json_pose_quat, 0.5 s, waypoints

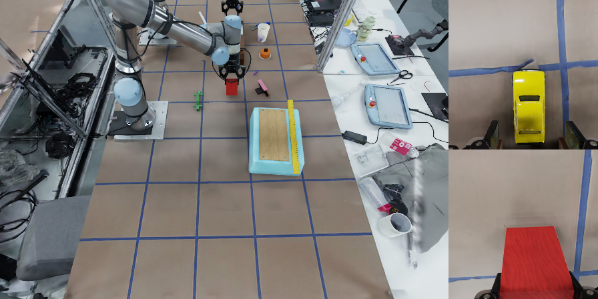R 476 -183 81, -1 -26 -97, 100 -2 0, 63. L 493 426 80, 0 0 -100, 100 -7 0, 70. Camera 434 -1117 997, 0 49 -87, 100 -1 -1
{"right": {"position": [0.476, -0.183, 0.081], "rotation": [0.091, 0.710, 0.693, -0.092], "gripper": 0.063}, "left": {"position": [0.493, 0.426, 0.080], "rotation": [0.002, -0.730, -0.683, 0.000], "gripper": 0.070}}

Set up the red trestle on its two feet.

{"right": {"position": [0.475, -0.184, 0.064], "rotation": [0.091, 0.710, 0.692, -0.093], "gripper": 0.022}, "left": {"rotation": [0.002, -0.730, -0.683, -0.001]}}
